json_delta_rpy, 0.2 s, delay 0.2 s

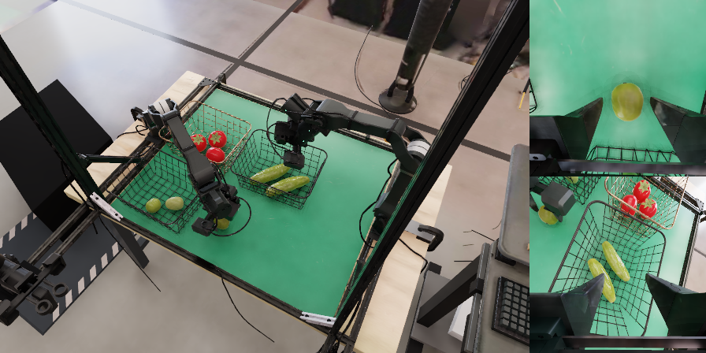R 28 -81 193, 3 47 -88, 91 36 23, 60. L -224 28 33, 2 -15 -99, -100 -2 -1, 69. Camera -688 -381 1093, 52 28 -81, 47 -88 0

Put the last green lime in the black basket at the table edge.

{"right": {"grip": 0.76}, "left": {"position": {"x": 0.6, "y": 0.4, "z": -0.3}}}
